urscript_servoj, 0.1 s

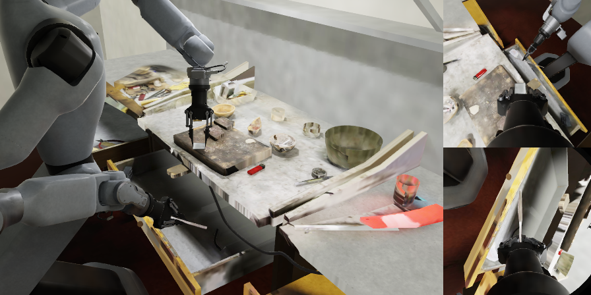R joints -111 73 16 122 -104 -5 -28, 259 -164 -103, 72 10 -69, 59 44 68, 8. L joints 134 67 -80 -96 -49 14 45, 390 -17 61, -19 -29 -94, -85 52 1, 39. Camera -150 -1053 683, 45 75 -48, 86 -52 0
servoj([-1.9379, 1.2730, 0.2846, 2.1286, -1.8161, -0.0799, -0.4886]) # right
rq_move(234) # right
servoj([2.3338, 1.1685, -1.3989, -1.6734, -0.8638, 0.2372, 0.7894]) # left
rq_move(144) # left

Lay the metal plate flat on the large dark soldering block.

servoj([-1.7562, 1.3607, 0.2553, 2.1316, -1.7999, -0.0843, -0.8924]) # right
rq_move(255) # right
servoj([2.3556, 1.1799, -1.4180, -1.5806, -0.9160, 0.2702, 0.7883]) # left
rq_move(194) # left
